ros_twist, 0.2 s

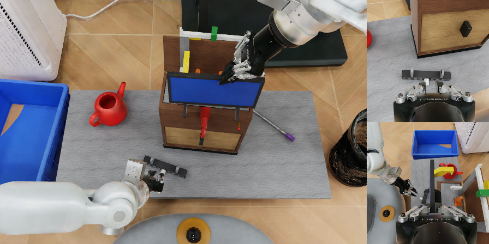R 454 -52 656, 1 49 -87, 100 -8 -3, 10. L 369 101 267, 50 -24 -84, -32 -94 8, 21. Camera 84 27 1233, 43 0 -90, 0 -100 0

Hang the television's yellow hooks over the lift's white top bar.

right_twist: {linear: {x: 0.081, y: 0.022, z: 0.014}, angular: {x: -0.02, y: -0.14, z: -0.15}}
right_gripper: {position: 0.000}
left_twist: {linear: {x: 0.010, y: 0.003, z: -0.076}, angular: {x: 0.09, y: -0.12, z: -0.05}}
left_gripper: {position: 0.022}
